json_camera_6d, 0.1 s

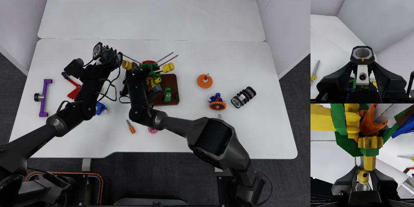R -89 -135 789, -20 -78 59, -67 55 50, 32. L -172 -155 701, 17 -79 59, 72 -31 -62, 54. Camera 849, 2 -39 -92
{"right": {"position": [-0.089, -0.135, 0.789], "rotation": [0.717, 0.294, 0.632, -0.668, 0.551, 0.501], "gripper": 0.032}, "left": {"position": [-0.172, -0.155, 0.701], "rotation": [-0.677, -0.528, -0.513, 0.717, -0.314, -0.623], "gripper": 0.054}}

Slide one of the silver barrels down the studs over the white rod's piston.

{"right": {"position": [-0.086, -0.135, 0.788], "rotation": [0.704, 0.302, 0.643, -0.680, 0.547, 0.488], "gripper": 0.027}, "left": {"position": [-0.172, -0.155, 0.701], "rotation": [-0.676, -0.529, -0.513, 0.717, -0.314, -0.622], "gripper": 0.013}}
